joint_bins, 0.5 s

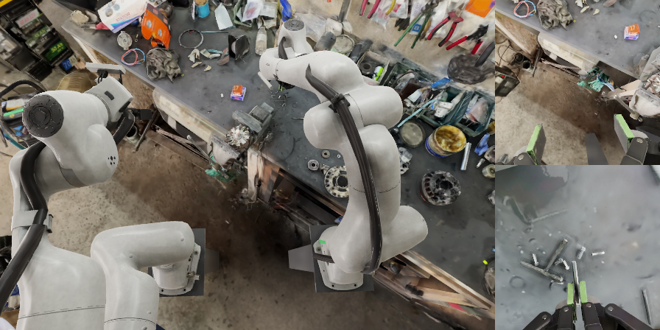R joints 21 44 -9 -90 8 132 -119, 678 -137 42, -1 0 -100, 78 63 -1, 8. L joints 5 -63 5 -160 0 127 11, 354 354 401, 50 -1 -87, -2 -100 0, 87. Camera -45 32 1088, 33 0 -94, -3 -100 -1

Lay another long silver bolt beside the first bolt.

129 122 127 118 129 132 138 0 128 128 128 128 128 128 128 255
